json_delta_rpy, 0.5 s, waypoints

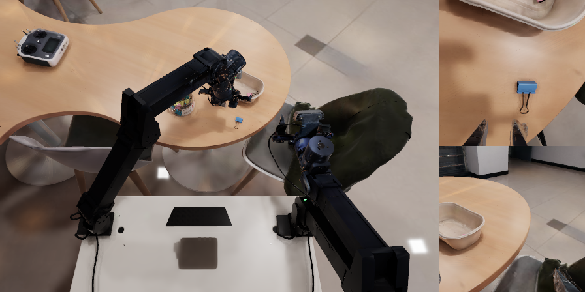R 291 -290 155, 99 4 -15, 4 -100 0, 87. L 388 -82 88, 18 -21 -96, -32 -94 14, 19. Camera -186 -33 826, 49 -2 -87, 0 -100 3

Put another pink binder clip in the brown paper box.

{"right": {"position": {"x": 0.1, "y": 0.0, "z": 0.2}, "grip": 1.00}, "left": {"position": {"x": 35.4, "y": 105.1, "z": 26.5}, "rotation": {"roll": 3.2, "pitch": 4.6, "yaw": 1.7}}}
